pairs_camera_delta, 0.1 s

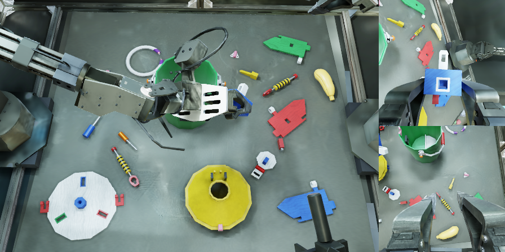R 240 -239 699, -63 32 71, 3 -90 43, 28. L 96 -35 717, 78 -2 62, 62 -2 -78, 44. Camera 836, -1 -44 -90

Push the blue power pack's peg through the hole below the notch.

R: position x=+0 y=+0 z=+0 rotation rx=-0.1 ry=+0.0 rz=+0.0 grip=+1 | L: position x=-9 y=+11 z=+19 rotation rx=+1.0 ry=-9.3 rz=-2.0 grip=-44
